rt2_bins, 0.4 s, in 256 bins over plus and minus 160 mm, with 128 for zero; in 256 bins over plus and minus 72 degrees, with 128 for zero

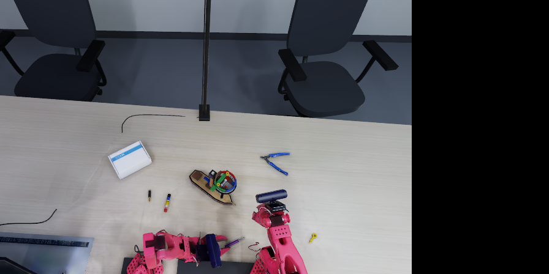R 154 -149 90, 45 10 -89, 78 -52 34, 15. L 68 -57 22, 21 -78 -59, -95 -29 5, 24. Camera -105 24 878, 57 0 -82, 4 -100 3

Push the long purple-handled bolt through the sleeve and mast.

0 128 128 128 128 128 128 222 131 119 121 128 128 128 200
